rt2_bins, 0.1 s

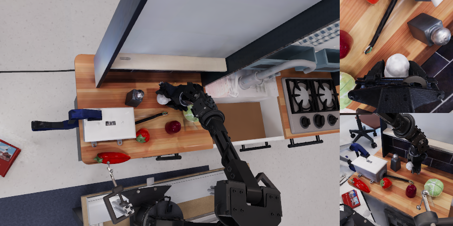R 313 -59 159, 29 10 -95, 66 69 28, 39. Camera 158 247 800, 15 -43 -89, -10 -90 42

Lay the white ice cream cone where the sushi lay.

0 123 124 131 127 130 140 131
